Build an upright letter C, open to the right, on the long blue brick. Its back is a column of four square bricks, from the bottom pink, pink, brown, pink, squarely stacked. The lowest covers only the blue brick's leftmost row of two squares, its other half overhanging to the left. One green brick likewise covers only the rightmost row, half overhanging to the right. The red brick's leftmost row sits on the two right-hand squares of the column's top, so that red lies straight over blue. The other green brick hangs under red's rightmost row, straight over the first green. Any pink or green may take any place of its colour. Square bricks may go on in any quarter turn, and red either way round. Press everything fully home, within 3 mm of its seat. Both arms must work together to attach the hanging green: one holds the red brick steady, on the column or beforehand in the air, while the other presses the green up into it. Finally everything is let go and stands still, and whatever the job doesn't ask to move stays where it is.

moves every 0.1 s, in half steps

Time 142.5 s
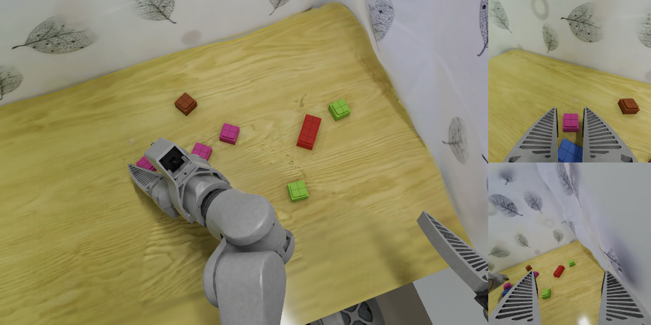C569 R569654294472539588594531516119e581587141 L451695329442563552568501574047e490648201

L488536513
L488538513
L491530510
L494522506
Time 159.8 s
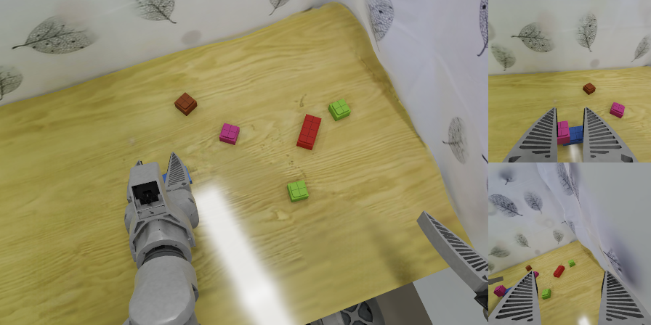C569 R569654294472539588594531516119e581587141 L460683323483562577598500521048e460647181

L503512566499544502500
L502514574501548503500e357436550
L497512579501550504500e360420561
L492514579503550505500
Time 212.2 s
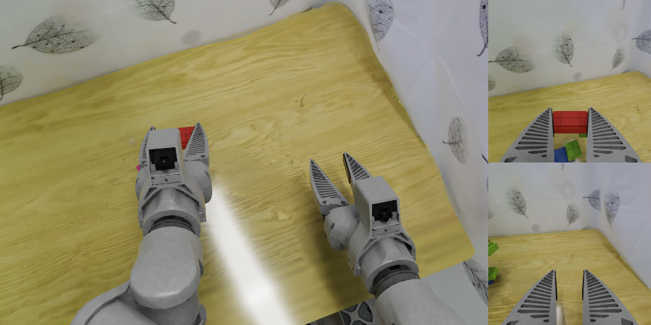C569 R531679321483552584598499521048e581636174 L468670330486559580599503516063e451645192

L470484463501456496490
L474494469501462496490
L481516480501474496490
L489532488501482496490e551510478
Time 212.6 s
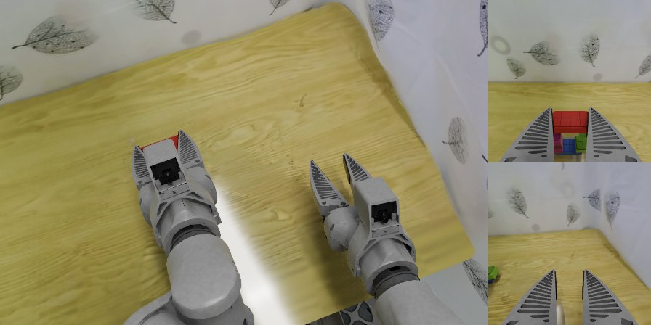C569 R531679321483552584598499521048e582636174 L462671325468559574592502538063e465649190

L492536493501490498490e543508478
Re506506506 L509532497
Re506506506 L506516500
R496498501 L502504501
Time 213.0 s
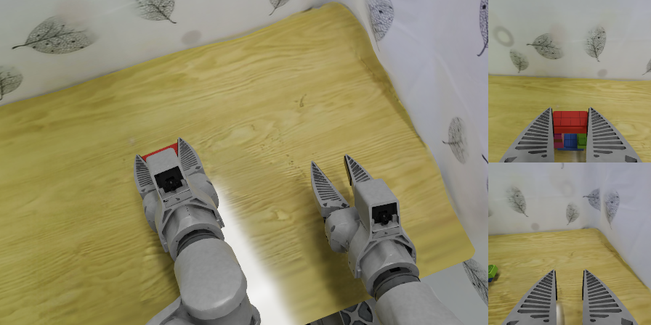C569 R532680321483552584598498521048e582636174 L462676324467559573591501541063e469650187

R497496503
R497496501
hold
hold
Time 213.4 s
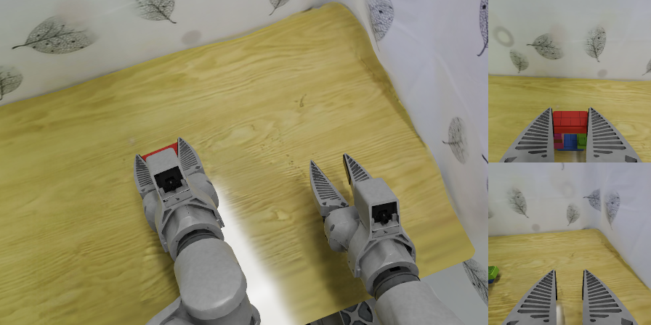C569 R531679321483552584598499521048e582636174 L462676324467559573591501541063e469650187

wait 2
L500500500
L501502498
hold
Le513502500
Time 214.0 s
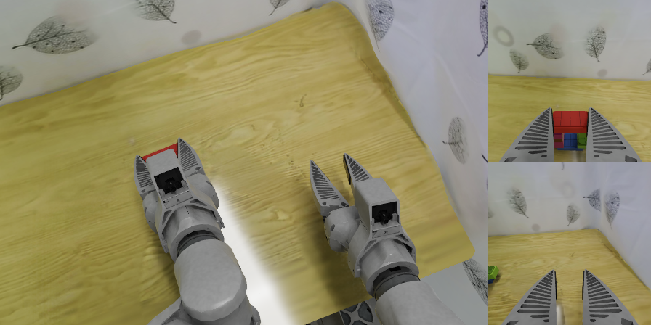C569 R531679321483552584598499521048e583637174 L462676324466559574591501541063e469650186

Le513502500
L504500499
hold
hold
hold
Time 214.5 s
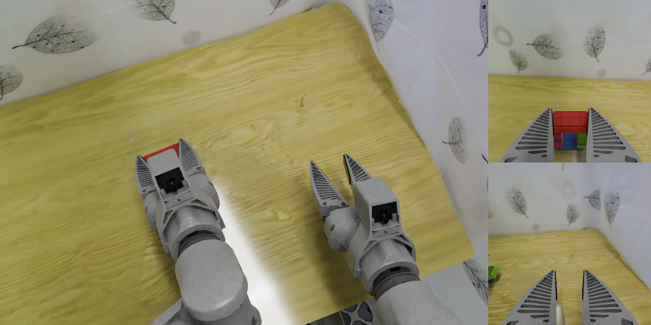C569 R531679321483552584598499521048e583637174 L462676324467559574591501541063e470650186

hold
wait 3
L500502500
L500504500
L500506500
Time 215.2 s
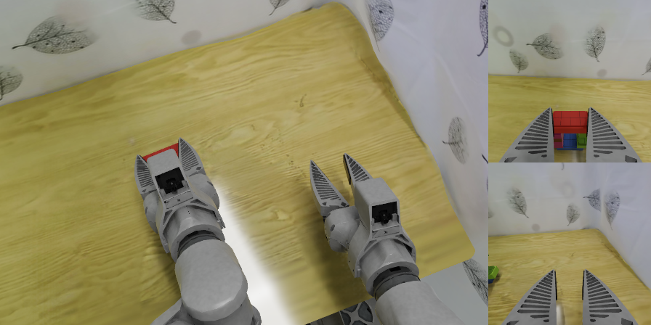C569 R531679321483552584598499521048e583637174 L462676324467559574591501541063e471650186

L498506499
L498508499e520502496
L500508500e522502496
L507512498
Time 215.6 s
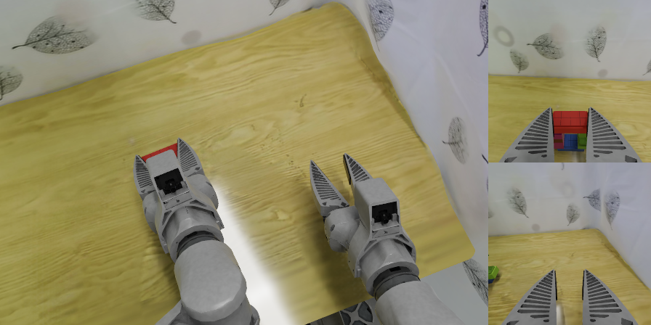C569 R531679321483552584598499521048e583637174 L462677324466559574591501541063e473650185

L503510499
L503508499
L503508499
L503508499
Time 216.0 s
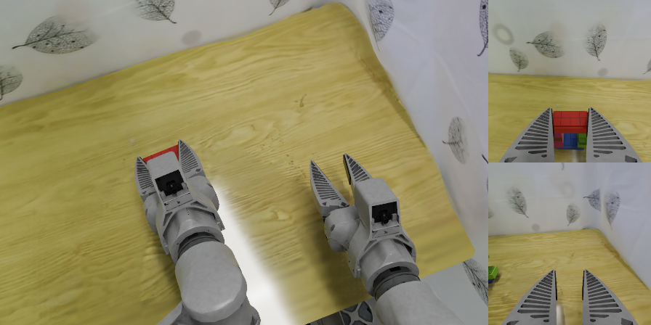C569 R531679321483552584598499521048e583637174 L462678324467559574591501541063e473650185

L503506499e513500498
L502504501e513500500
L504506499
L503506499
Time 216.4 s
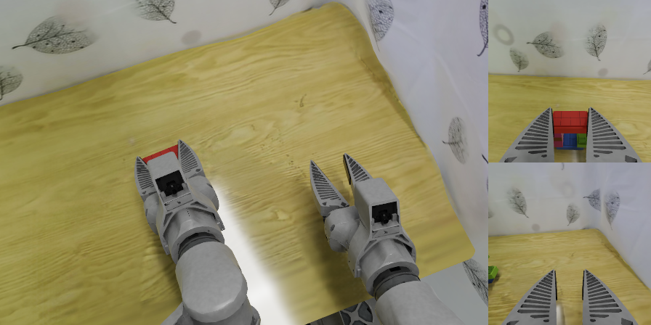C569 R531679321483552584598499521048e583637174 L462678324466559574591501541063e475650184

L503504499
L503504499
L503504499
L503504499
L503504499
L503504499498502499520
L503504499498502499520
L504504499498502499519
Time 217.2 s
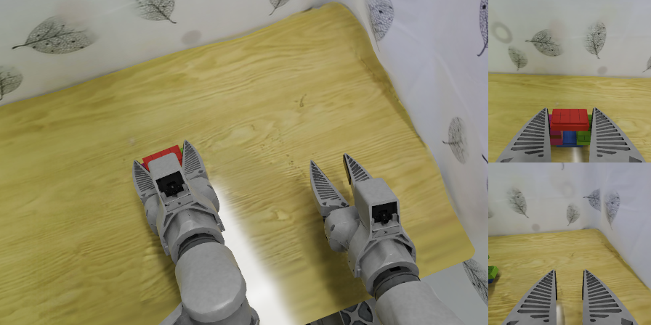C569 R531679321483552584598499521048e583637174 L462679323467559573592501540079e475650184

hold
hold
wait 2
L497480501
L500460500
